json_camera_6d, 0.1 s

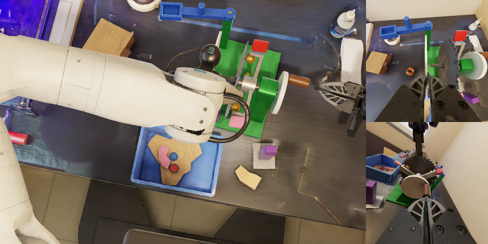R 282 -73 936, -84 -34 41, 24 -93 -29, 0. L 50 -89 911, 13 -24 96, 96 26 -7, 4. Camera 1068, 0 -23 -97
{"right": {"position": [0.282, -0.073, 0.936], "rotation": [-0.483, 0.144, -0.864, 0.237, -0.928, -0.287], "gripper": 0.000}, "left": {"position": [0.050, -0.089, 0.911], "rotation": [0.232, -0.937, -0.262, 0.964, 0.257, -0.066], "gripper": 0.004}}

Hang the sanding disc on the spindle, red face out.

{"right": {"position": [0.282, -0.073, 0.936], "rotation": [-0.484, 0.144, -0.863, 0.235, -0.929, -0.287], "gripper": 0.000}, "left": {"position": [0.055, -0.088, 0.913], "rotation": [0.230, -0.938, -0.261, 0.965, 0.255, -0.066], "gripper": 0.000}}
